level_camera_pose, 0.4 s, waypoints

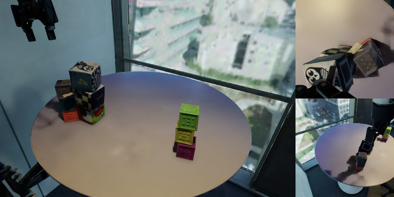R -319 120 557, 12 99 -10, -91 15 39, 88. Camera 439, 1 49 87, 100 -3 0
R420530389512599490409515539088

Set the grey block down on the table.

R420539392517599498425514564088
